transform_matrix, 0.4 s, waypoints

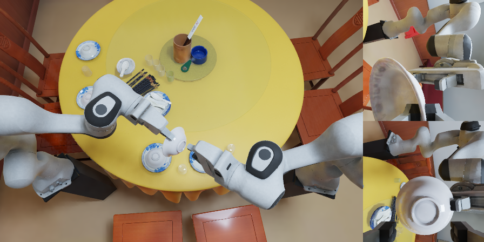R -25 -33 521, 54 78 -31, 17 26 95, 57. L 21 42 546, -55 -78 -32, -27 -20 94, 4. Camera -225 -5 1264, 39 2 -92, 1 -100 -1
right matrix: -0.821 0.175 0.544 -0.025 0.572 0.256 0.780 -0.033 -0.003 0.951 -0.310 0.521; gripper: 0.057
left matrix: 0.795 -0.266 -0.545 0.021 -0.599 -0.199 -0.776 0.042 0.098 0.943 -0.317 0.546; gripper: 0.004

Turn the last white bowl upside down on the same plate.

right matrix: -0.820 0.175 0.545 -0.024 0.573 0.257 0.778 -0.035 -0.004 0.950 -0.311 0.520; gripper: 0.059
left matrix: 0.795 -0.265 -0.546 0.022 -0.599 -0.198 -0.775 0.040 0.097 0.944 -0.316 0.546; gripper: 0.000
